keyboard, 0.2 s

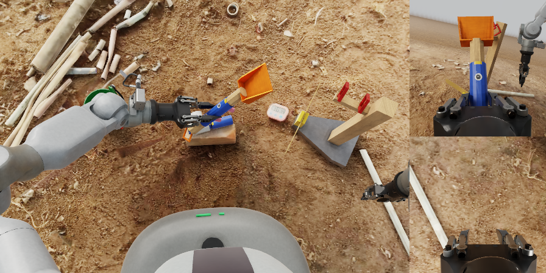R 511 1093 92, -7 99 -11, -99 -6 10, 49. L 33 950 325, 97 24 8, 13 -21 -97, 32. Camera 1255, 0 97 26, 100 0 0

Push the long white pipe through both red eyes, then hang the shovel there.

R> d25 f11 s11 q5 L> a1 r1 i5 e1 j2 x32
